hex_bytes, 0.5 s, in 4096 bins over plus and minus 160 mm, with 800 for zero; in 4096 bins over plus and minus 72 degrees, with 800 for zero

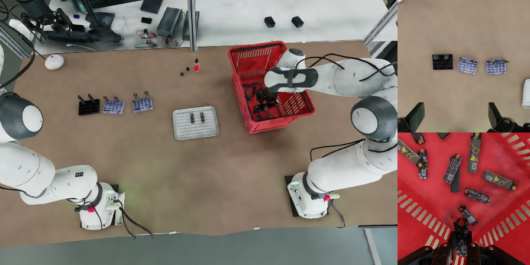R 328 1024 601, -18 97 -18, 82 4 -57, 19. L -570 635 706, 1 100 -1, 99 -1 15, 88. Camera 1166, -1 91 41, 100 1 0

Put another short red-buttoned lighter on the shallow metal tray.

64F6764487ED862468FF2800800800800800800000
